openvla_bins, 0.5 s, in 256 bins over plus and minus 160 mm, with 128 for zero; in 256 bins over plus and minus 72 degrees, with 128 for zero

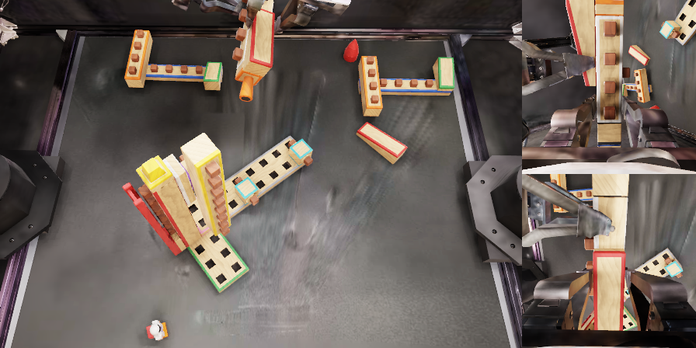R 2 -208 573, -36 22 91, 93 19 32, 31. L -11 -251 609, 86 41 30, -41 20 89, 31. Camera 729, 0 -41 -91

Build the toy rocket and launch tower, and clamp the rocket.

126 131 137 127 130 127 200 131 127 118 128 131 127 0
